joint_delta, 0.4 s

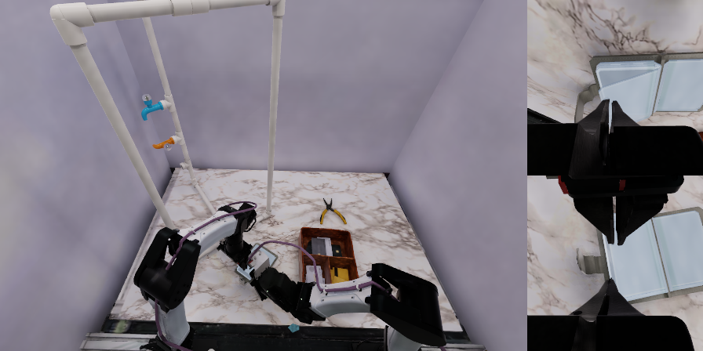R joints 70 104 46 27 20 11, 201 99 44, 60 63 -49, 73 -69 -1, 0. L joints -27 103 69 -60 0 -78, 246 141 43, -6 3 -100, 77 -63 -6, 0. Camera -85 68 834, 71 0 -71, 2 -100 1

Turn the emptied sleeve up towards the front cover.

R502500499500499497500 L487470469529500481500
